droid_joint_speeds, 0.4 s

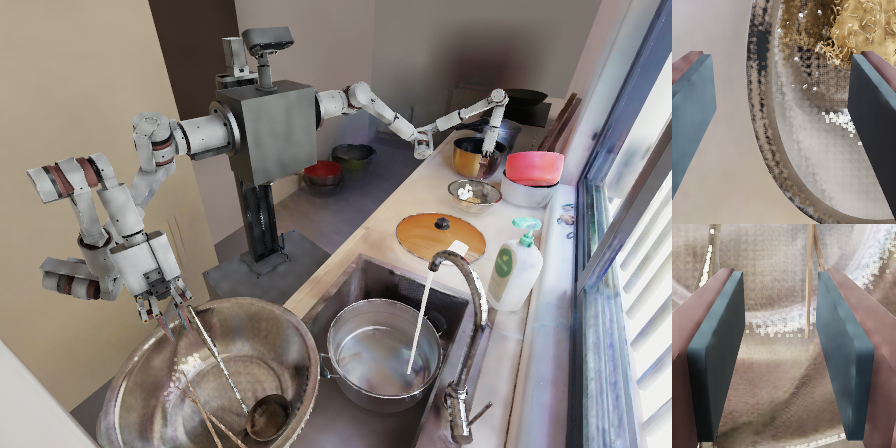R joints 155 -47 -93 -93 49 141 7, 476 -536 195, 24 1 -97, 0 -100 -1, 25. L joints -116 -42 70 -82 -65 121 -13, 452 714 94, 15 -39 -91, 31 -85 42, 45. Camera 979 -579 713, -61 55 -56, 67 74 0

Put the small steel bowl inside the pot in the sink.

[0.00, 0.00, 0.00, 0.00, 0.00, 0.00, 0.00, 0.68, 0.08, -0.05, -0.02, -0.02, 0.04, -0.06, 0.03, 0.42]
